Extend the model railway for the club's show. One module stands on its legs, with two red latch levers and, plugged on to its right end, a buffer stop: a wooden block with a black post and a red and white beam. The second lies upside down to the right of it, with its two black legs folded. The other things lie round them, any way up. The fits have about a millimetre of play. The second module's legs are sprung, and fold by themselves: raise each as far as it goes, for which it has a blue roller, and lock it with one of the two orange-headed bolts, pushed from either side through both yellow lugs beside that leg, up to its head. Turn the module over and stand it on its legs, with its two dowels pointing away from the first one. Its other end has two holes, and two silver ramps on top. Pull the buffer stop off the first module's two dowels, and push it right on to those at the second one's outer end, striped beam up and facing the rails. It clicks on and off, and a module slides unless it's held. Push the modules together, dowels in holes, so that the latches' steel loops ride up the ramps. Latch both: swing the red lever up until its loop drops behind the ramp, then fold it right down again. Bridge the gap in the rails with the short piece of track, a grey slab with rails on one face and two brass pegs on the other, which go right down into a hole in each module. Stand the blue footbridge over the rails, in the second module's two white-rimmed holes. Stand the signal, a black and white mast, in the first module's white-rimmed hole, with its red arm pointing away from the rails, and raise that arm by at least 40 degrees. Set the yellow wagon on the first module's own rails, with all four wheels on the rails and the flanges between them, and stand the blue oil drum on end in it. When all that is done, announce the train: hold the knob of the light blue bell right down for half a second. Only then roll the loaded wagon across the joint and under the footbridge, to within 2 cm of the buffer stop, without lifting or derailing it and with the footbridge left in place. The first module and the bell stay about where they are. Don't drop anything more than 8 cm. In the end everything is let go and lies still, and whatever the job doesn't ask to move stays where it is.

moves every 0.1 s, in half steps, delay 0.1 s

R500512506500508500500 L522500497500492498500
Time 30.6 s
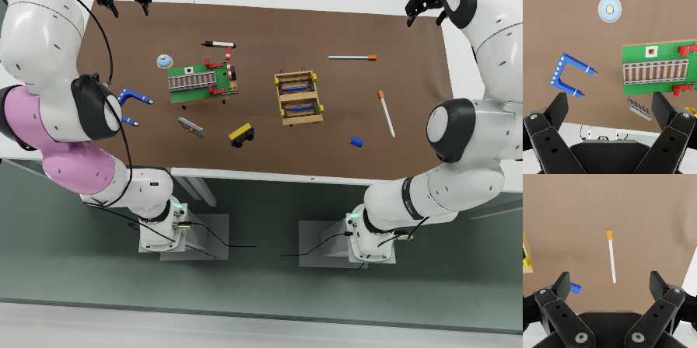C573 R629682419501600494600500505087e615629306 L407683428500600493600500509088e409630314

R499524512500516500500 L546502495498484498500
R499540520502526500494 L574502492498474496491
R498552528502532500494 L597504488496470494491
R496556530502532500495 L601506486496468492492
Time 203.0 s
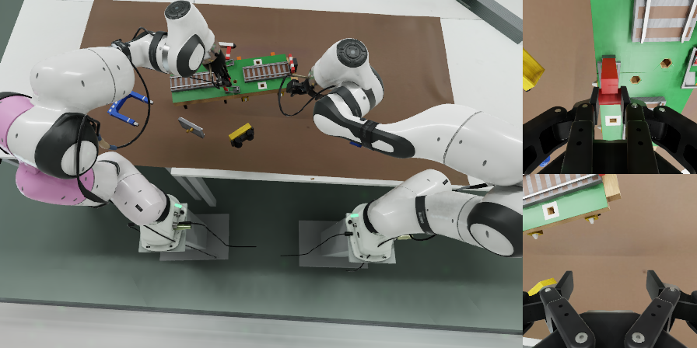C573 R542719381484594530598519495082e623629271 L477731404527596507485497599025e403628302

L516514501494496502490
L510514499494496502490
L508512500496496502490
L506512500496496502490
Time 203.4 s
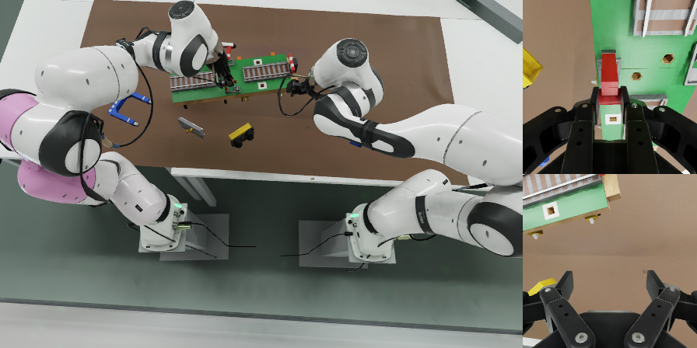C573 R542719381484594530598519495082e623629271 L479732404526596507485497599025e405628304

L506512500496496502490
L504510498496496500490
L502510498496496500490
L502510498496496500490
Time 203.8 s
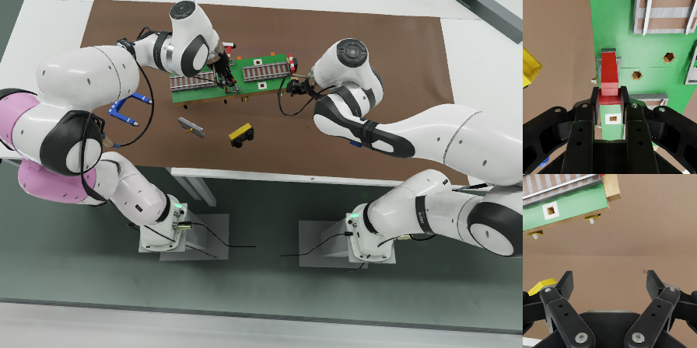C573 R542719381484594530598519495082e623629271 L479732405526596507485497599025e405628304

L500510498496496502490
L494502498
L486496497496498502490
L476492495
L468490494
L457490492
L447488491
L441492489
L437496488
L435502486
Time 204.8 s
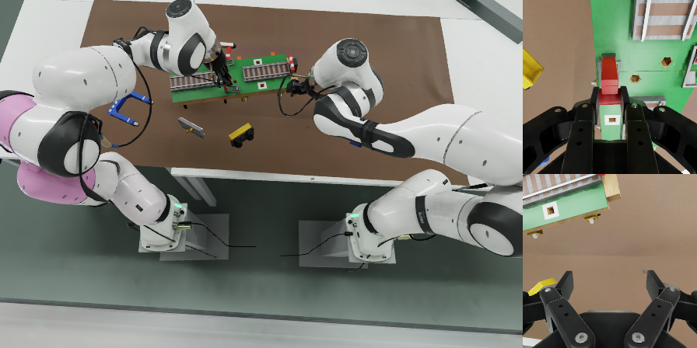C573 R542719381484594530598519495082e623629271 L477731404526596506485498599025e404628303

L435508486
L437512486
L439518485
L441524487
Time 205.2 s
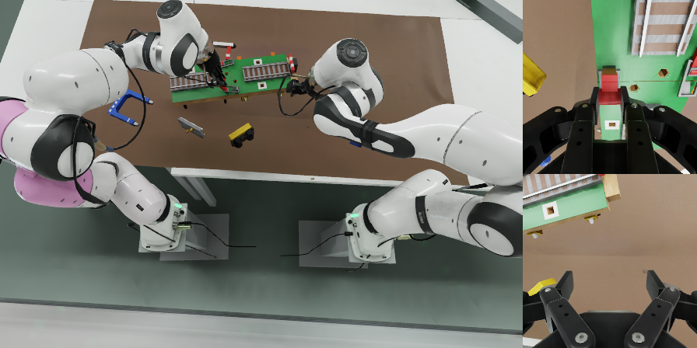C573 R542719381484594530598519495082e623629271 L472731404527596506484498599025e401628300

L445528487
L449532489
L457534488
L469526492
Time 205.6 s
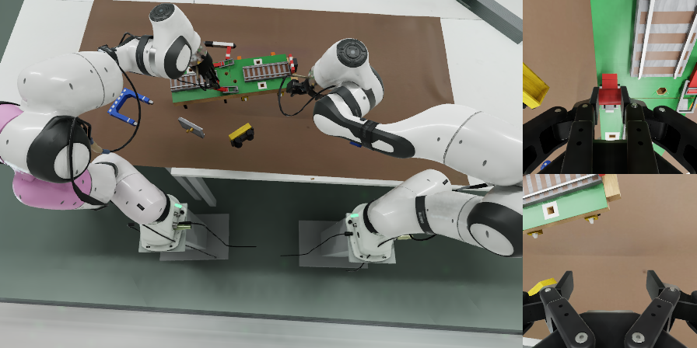C573 R542719381484594530598519495082e623629271 L466734403526596505484499599025e400629299

L480522493
L486518495
L488518495
L490518497
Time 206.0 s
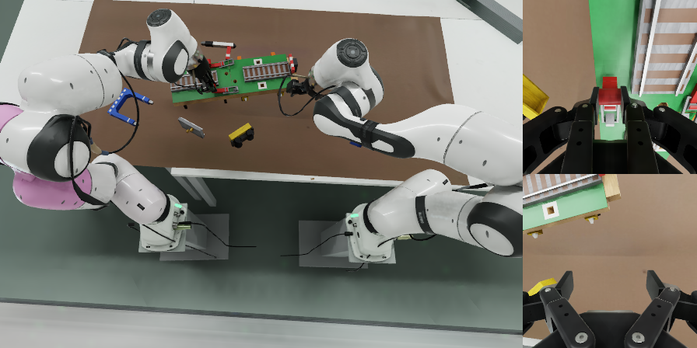C573 R542719381484594530598519495082e623629271 L463738402526596505484499599025e399629299

L492518496
L494518496
L496514498
L498510498
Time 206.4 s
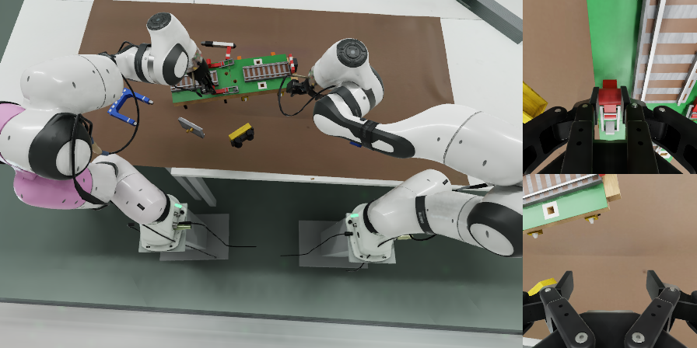C573 R542719381484594530598519495082e623629271 L461741402525597505484499599025e400629300

L498510498
L498510498
L498510498
L498510498
L498510498
L498510498
L498510498
L498510498500502500521
L498510498500502500521
L498510498500502500521
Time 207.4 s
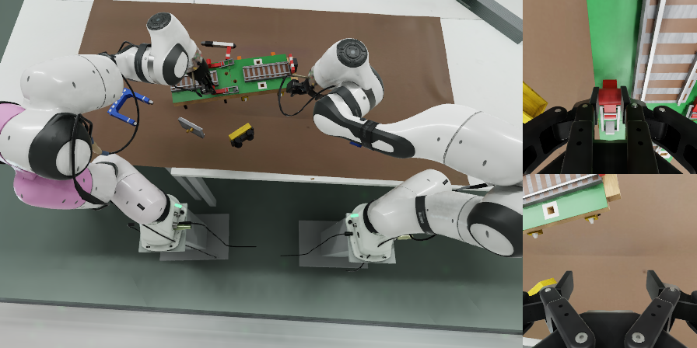C573 R542719381484594530598519495082e623629271 L461741402525597505484499599028e400629300

L498508498500500498514
hold
L500494502
L500494502
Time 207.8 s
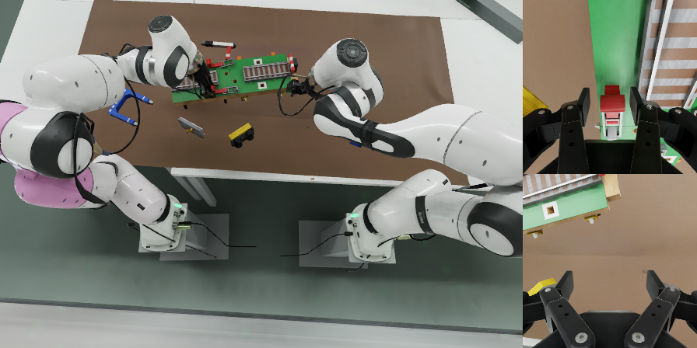C573 R542719381484594530598519495082e623629271 L461743401525597504484499599046e400629300

L500494502
L500494502
L500494502
L500494502
L500494502
L496476502
L490458501
L484436499
L480416497
